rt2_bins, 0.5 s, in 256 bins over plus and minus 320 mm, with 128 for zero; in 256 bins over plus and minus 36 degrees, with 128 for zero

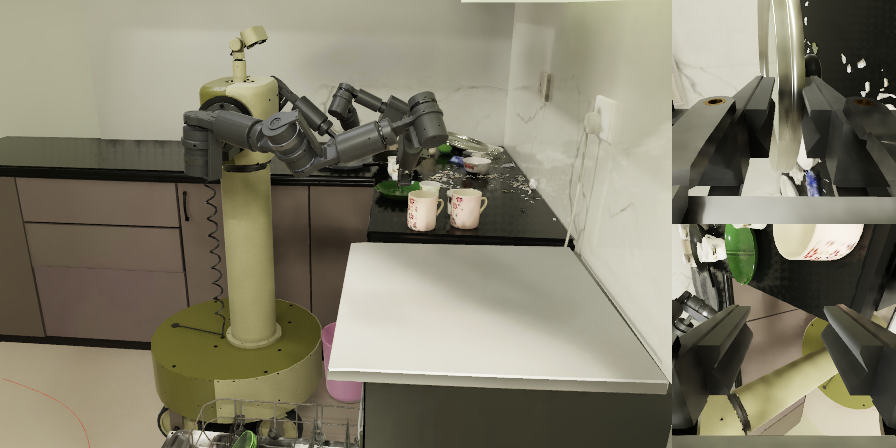R 489 -287 1036, -11 77 -63, 7 -63 -77, 46. L 608 189 1037, 89 14 -44, -43 -6 -90, 15. Camera 480 -1775 1431, -10 93 -34, 99 11 0

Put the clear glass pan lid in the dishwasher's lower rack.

0 172 161 141 169 154 72 104 126 86 133 128 125 60 255
